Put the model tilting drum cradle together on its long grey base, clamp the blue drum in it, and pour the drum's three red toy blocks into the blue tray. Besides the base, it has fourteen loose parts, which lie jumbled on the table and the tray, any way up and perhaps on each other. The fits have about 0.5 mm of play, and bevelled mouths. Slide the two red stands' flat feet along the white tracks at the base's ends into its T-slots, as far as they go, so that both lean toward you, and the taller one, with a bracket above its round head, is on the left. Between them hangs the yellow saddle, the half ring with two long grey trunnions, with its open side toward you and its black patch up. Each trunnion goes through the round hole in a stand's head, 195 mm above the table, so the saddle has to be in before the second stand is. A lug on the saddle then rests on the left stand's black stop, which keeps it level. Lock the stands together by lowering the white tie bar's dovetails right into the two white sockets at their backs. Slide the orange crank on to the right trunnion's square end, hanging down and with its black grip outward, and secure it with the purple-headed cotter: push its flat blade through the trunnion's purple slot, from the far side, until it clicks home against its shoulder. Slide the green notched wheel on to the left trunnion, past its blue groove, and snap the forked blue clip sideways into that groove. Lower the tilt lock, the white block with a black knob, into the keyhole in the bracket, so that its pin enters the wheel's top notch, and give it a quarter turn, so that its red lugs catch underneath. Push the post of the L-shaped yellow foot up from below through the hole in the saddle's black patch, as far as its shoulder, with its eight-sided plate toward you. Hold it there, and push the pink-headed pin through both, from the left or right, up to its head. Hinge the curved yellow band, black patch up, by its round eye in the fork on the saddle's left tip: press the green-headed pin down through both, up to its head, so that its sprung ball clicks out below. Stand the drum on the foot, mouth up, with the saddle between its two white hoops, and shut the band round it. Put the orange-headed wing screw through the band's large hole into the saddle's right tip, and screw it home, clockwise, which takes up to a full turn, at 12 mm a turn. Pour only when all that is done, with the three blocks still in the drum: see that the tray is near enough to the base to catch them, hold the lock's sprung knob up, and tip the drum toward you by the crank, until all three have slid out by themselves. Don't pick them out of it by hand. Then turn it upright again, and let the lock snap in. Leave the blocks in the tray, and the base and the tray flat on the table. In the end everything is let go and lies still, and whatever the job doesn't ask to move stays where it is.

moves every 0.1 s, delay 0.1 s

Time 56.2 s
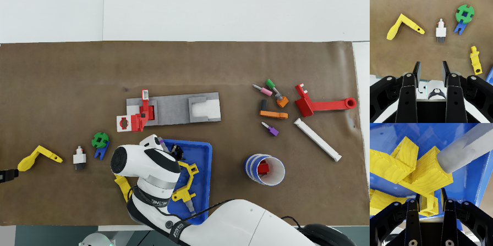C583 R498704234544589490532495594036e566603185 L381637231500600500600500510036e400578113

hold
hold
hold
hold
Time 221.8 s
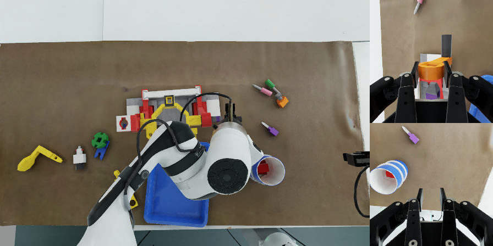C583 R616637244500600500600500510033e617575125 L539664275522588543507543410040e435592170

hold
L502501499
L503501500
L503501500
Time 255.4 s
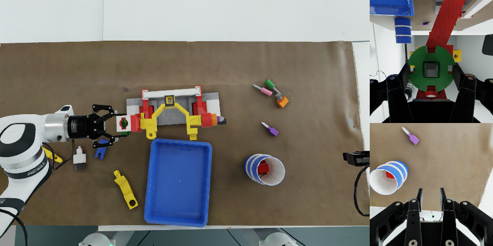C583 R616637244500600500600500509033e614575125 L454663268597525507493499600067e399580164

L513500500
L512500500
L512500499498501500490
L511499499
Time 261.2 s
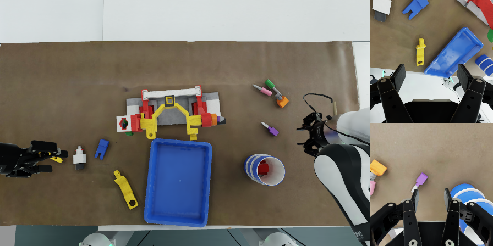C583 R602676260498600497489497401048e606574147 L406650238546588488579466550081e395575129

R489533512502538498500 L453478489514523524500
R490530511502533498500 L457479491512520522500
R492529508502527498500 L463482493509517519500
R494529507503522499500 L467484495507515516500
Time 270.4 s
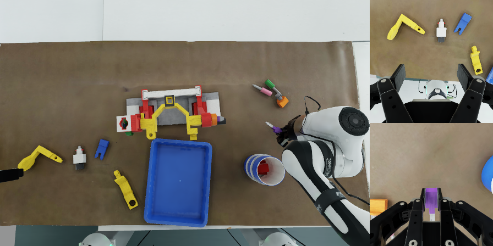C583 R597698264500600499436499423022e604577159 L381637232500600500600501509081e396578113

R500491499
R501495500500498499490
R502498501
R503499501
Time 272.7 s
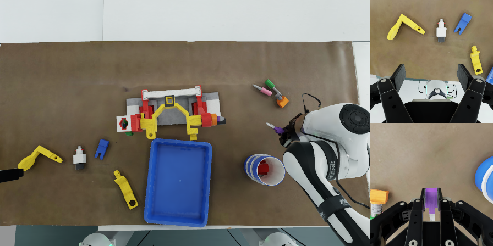C583 R596691264504600498446501416022e604576157 L381637232500600500600501509081e396578113

R472488516493460492490
R468492521492456492490
R465495526491454492490
R464497529491453493490
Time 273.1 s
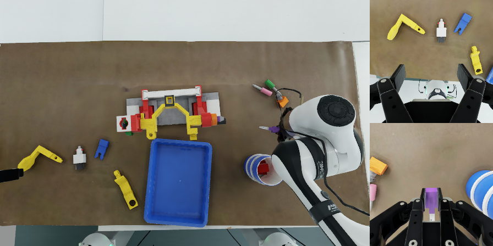C583 R588684267515599497485499401022e602577159 L381637232500600500600501509081e396578113

R463498531490453494490
R461497531491453495490
R460495531491452496490
R457494532491452497490
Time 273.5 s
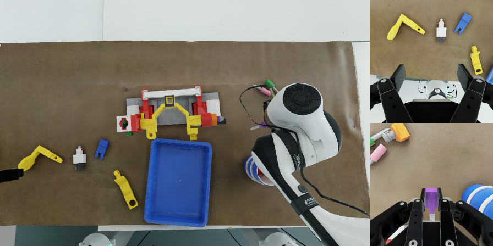C583 R578681273524597499533491406022e598579165 L381637232500600500600501509081e396578113

R455492532492452498490
R451491534493452499490
R448491536493451501490
R445490537493453503490
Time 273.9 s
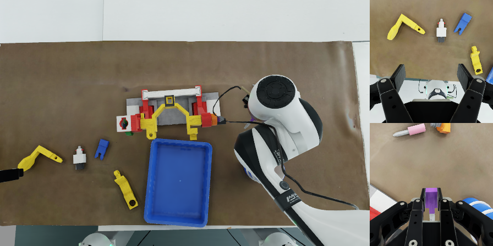C583 R566676281525597506574484435022e594582171 L381637232500600500600501509081e396578113

R443489539493455505490
R440489541493461507490
R438489541493465509490
R439492538492472511490
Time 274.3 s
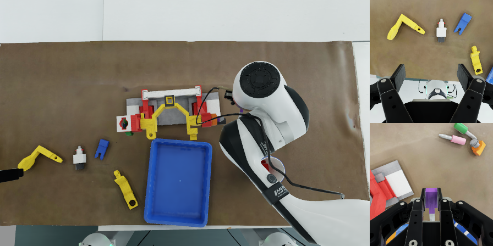C583 R551669291520597512595484475022e591586177 L381637232500600500600501509081e396578113

R440494534490477512490
R445497528489483513490
R449499523489487513490
R456501515490491512490
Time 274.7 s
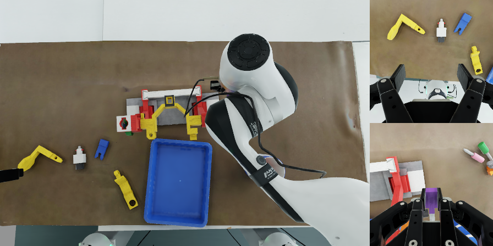C583 R538664299512599509599488498022e587594187 L381637232500600500600501509081e396578113

R462502507491493511490
R470504500493495510490
R476504495494496509490
R481505492495497508490
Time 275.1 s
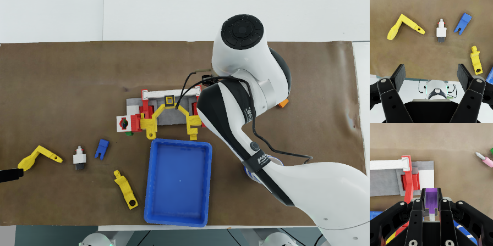C583 R532662301507600504600493504022e584601193 L381637232500600500600501509081e396578113

R483505491495498507490
R485505492495498507490
R486505493496498507490
R487505494496498506490
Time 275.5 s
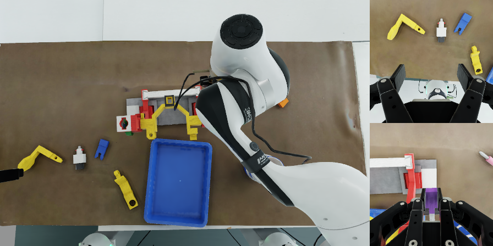C583 R530662300506600503600494505022e583601194 L381637232500600500600501509081e396578113

R487505494496499506490
R488505494496499506490
R488505494496499506490
R490504496497499505490
R494504498498499504490
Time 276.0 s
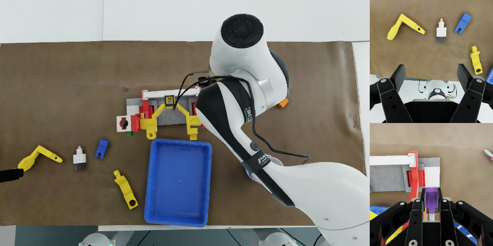C583 R528662299503600502600497506022e584601194 L381637232500600500600501509081e396578113

R498504500
R500504502
R500503502
R499502502
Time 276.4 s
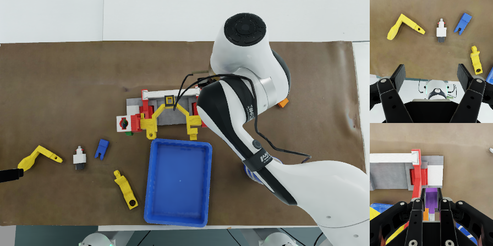C583 R527663299500600500600500506022e584601194 L381637232500600500600501509081e396578113

R498500501
R498499501
R499499502
hold
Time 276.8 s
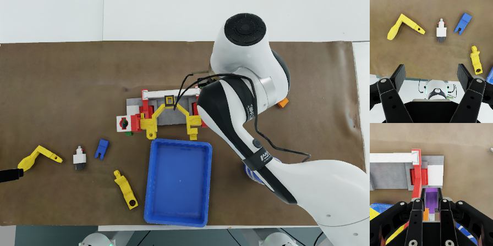C583 R527664299500600499600500506022e584602194 L381637232500600500600501509081e396578113

hold
hold
hold
hold
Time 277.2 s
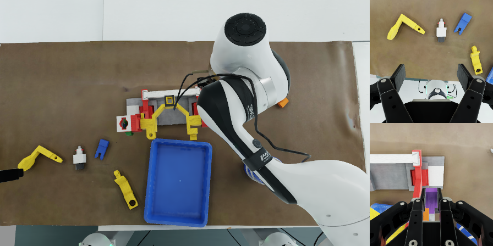C583 R527664299500600500600500506022e584602194 L381637232500600500600501509081e396578113

R501500497
R501500494
R502500492
R502500491
R502499491
R503497491
R503496491
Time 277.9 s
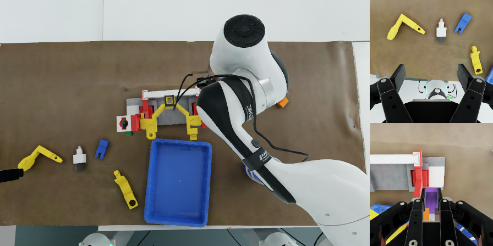C583 R527665299500600500600500507022e584601194 L381637232500600500600501509081e396578113

R503496491
R503496491
R503497492
R503498495
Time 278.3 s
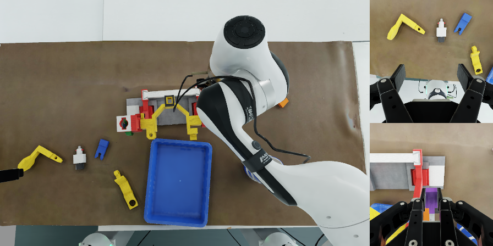C583 R526664298500600500600500507022e584601193 L381637232500600500600501509081e396578113

R503499497
R502501500
R501501502
R500501502
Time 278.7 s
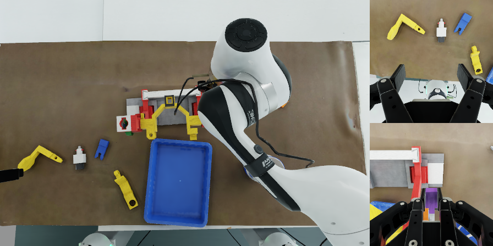C583 R527663296500600500600500507022e585599192 L381637232500600500600501509081e396578113

R499501502
R498501502
R498501502
R499501502
R499501502
R499501502
R498501502
R498501502
R498500501
R498500501
R498501502
R498501502
R498500502
R498500499
R498500497
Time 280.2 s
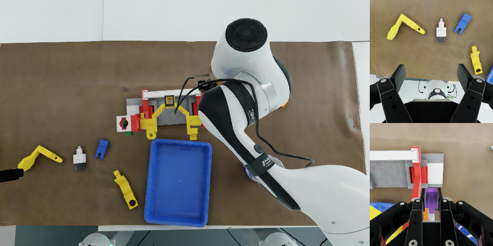C583 R527664297500600500600500506022e585599192 L381637232500600500600500509081e396578113

R499499496
R500499495
R502499494
R503499492
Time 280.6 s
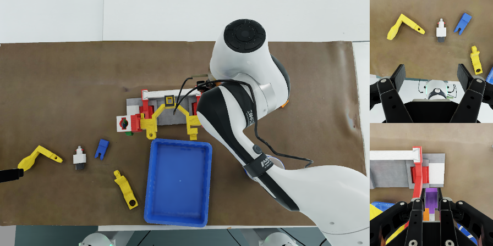C583 R527664296500600500600500506022e585599192 L381637232500600500600500509081e396578113

R503499491
R504499489
R504499488
R505498486
R506497484
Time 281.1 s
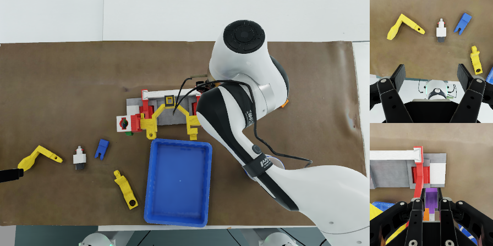C583 R526664296499600500600501506022e585599192 L381637232500600500600500509081e396578113

R507495482
R507495480
R508495477
R508496475
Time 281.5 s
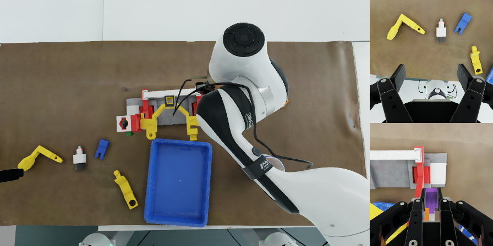C583 R526664296499600501600501506022e585598191 L381637232500600500600500509081e396578113

R508496472
R508496469497500498490
R508497467497500498490
R509497464496500498490
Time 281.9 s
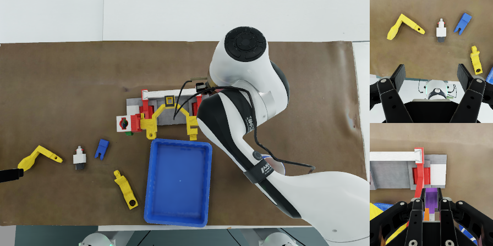C583 R526664296499600504600501506022e586596189 L381637232500600500600500509081e396578113

R509498461495500498490
R509498460495499498490
R500500500500500500490
hold
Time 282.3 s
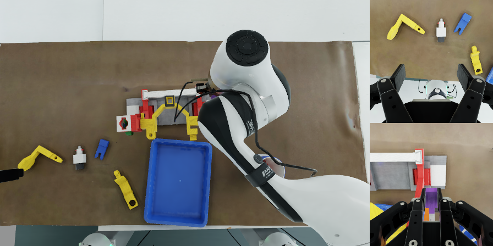C583 R526663296498600506600502506022e586595188 L381637232500600500600500509081e396578113

hold
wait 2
R503498498498500499490
R506498497496499498490
R509498495494499498490
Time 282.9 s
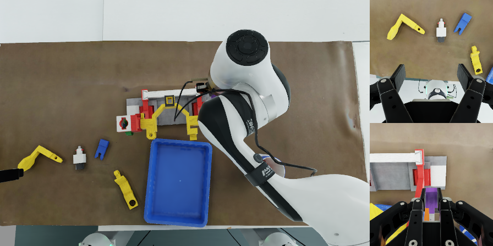C583 R526663296498600505600501506022e586595188 L381637232500600500600500509081e396578113

R508498496494499498490
R505498496495498498490
R502496498497498499490
R498497498
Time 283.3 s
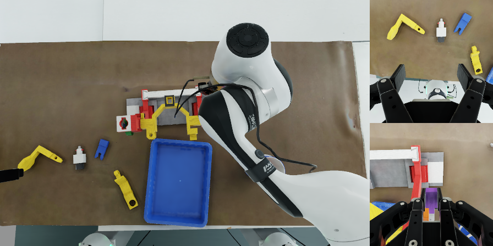C583 R528663295500600501600500505022e586596190 L381637232500600500600500509081e396578113

R496498497
R496501496
R497503496
R500505497
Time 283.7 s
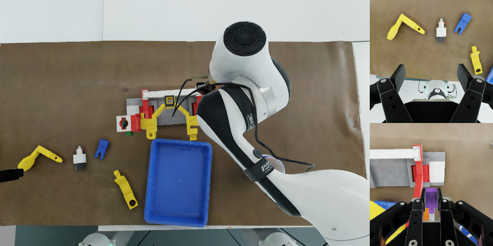C583 R526663295500600501600500505022e585597190 L381637232500600500600500509081e396578113

R501506497
R503506496
R505506496
R507503496
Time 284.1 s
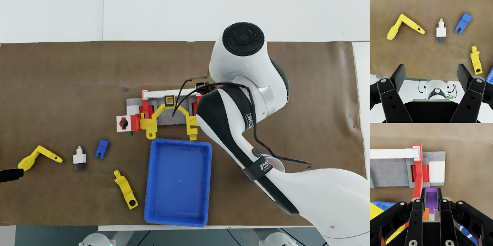C583 R526664295500600500600500505022e585598191 L381637232500600500600500509081e396578113

R509501496
R509498496
R509496495
R507494494
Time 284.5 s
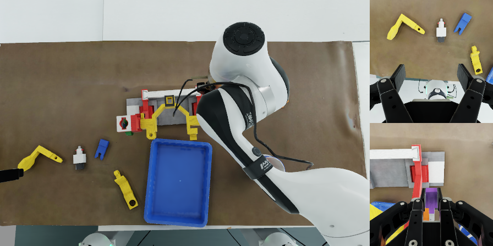C583 R527664295500600500600500505022e585598191 L381637232500600500600500509081e396578113

R505492493
R503493493
R501494493
R502496492
R503498492
R504498493
R505498493
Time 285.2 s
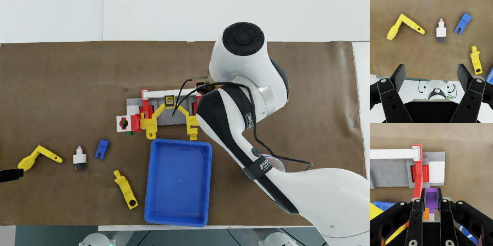C583 R526664295500600500600500505022e585598191 L381637232500600500600500509081e396578113

R505498493
R505498493
R505498493
R505498493
R505498493
R505498493
R504497494
R504498496
R503499498
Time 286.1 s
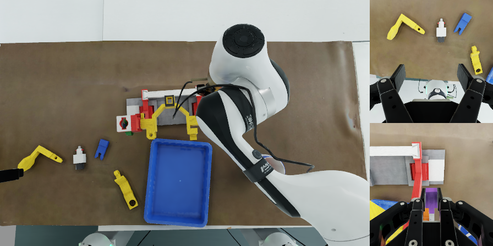C583 R527664293501600499600499506022e585597190 L381637232500600500600500509081e396578113

R502500500
R500501502
R499501503
R499501503
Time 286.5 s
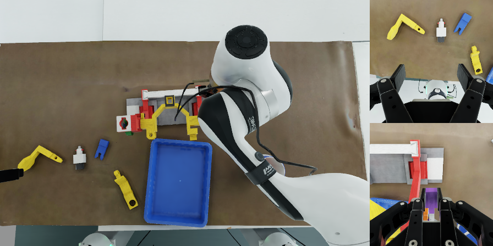C583 R528663292501600499600499507022e586596189 L381637232500600500600500509081e396578113

R499501503
R499501502
R499500502
R499501501
R499501501
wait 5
R499500498
R500499495
R500498492
R501498491
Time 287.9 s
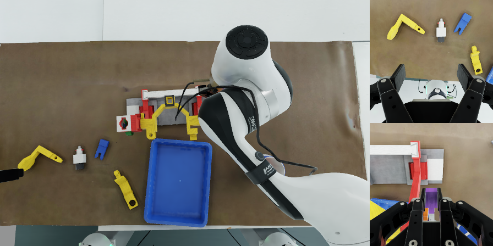C583 R528663293501600500600500507022e586595189 L381637232500600500600500509081e396578113

R501496489
R501495486
R502494485
R502494484
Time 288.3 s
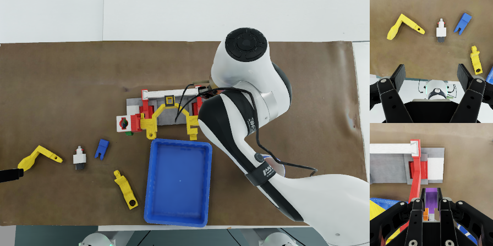C583 R528664292500600499600500507022e586595188 L381637232500600500600500509081e396578113

R502495483
R503495484
R503496483
R503496483
